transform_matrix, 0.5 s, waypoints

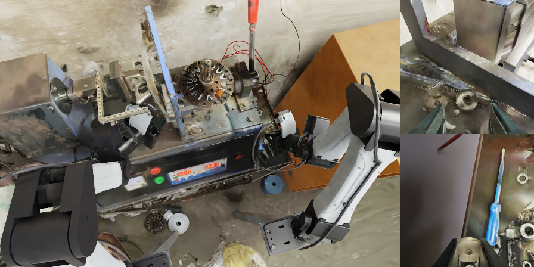R 292 -280 187, 58 29 -76, 20 -96 -22, 19. L 404 69 333, 57 -72 -41, -78 -62 0, 38. Camera 122 17 1015, 28 -7 -96, -26 -97 0
right matrix: 0.792 0.202 0.577 0.292 0.029 -0.955 0.294 -0.280 0.610 -0.216 -0.762 0.187; gripper: 0.019
left matrix: 0.250 -0.784 0.567 0.404 -0.319 -0.620 -0.717 0.069 0.914 -0.002 -0.406 0.333; gripper: 0.038

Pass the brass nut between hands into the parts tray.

right matrix: 0.882 0.040 0.469 0.352 -0.013 -0.994 0.109 -0.327 0.470 -0.102 -0.877 0.077; gripper: 0.000
left matrix: 0.252 -0.777 0.576 0.403 -0.335 -0.629 -0.702 0.071 0.908 -0.016 -0.419 0.327; gripper: 0.039
